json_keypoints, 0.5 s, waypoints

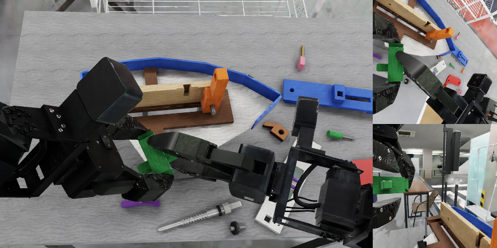R 351 -12 332, 38 90 -22, -1 -23 -97, 47. L 340 -14 325, 23 -62 -75, -91 -41 6, 68. Camera 153 3 867, 40 -10 -91, -6 -99 8
{"right": {"points": [304.6, -119.7, 358.5, 351.0, -4.2, 365.0, 350.1, -19.8, 299.4]}, "left": {"points": [312.2, 60.7, 414.5, 300.0, -32.3, 327.7, 379.8, 3.7, 322.3]}}

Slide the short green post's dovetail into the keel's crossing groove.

{"right": {"points": [304.4, -117.8, 358.6, 350.9, -8.1, 341.8, 350.6, -12.7, 322.3]}, "left": {"points": [312.2, 60.8, 414.6, 318.8, -23.6, 326.5, 360.8, -4.6, 323.6]}}
